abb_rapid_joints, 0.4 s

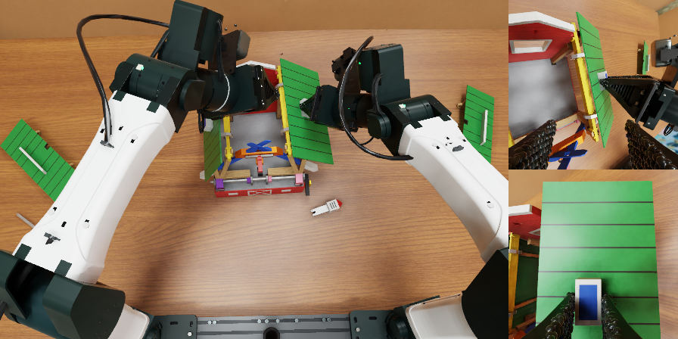R joints 14 96 73 -27 -24 28, 415 -83 195, 48 52 -71, 6 -82 -57, 20. L joints -21 101 98 -52 26 -27, 389 21 276, 33 -60 -73, -17 -80 58, 59. Camera 67 33 789, 35 0 -94, -2 -100 0
T_ROB_R: MoveAbsJ [14.0,95.6,72.6,-26.7,-23.8,28.1], vmax, fine, tool0;
T_ROB_R: g_MoveTo 19.9;
T_ROB_L: MoveAbsJ [-21.3,101.1,98.1,-51.8,26.0,-26.7], vmax, fine, tool0;
T_ROB_L: g_MoveTo 59.4;

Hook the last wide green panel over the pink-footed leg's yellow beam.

T_ROB_R: MoveAbsJ [10.6,94.5,63.6,-15.8,-35.0,34.5], vmax, fine, tool0;
T_ROB_R: g_MoveTo 6.7;
T_ROB_L: g_MoveTo 59.9;
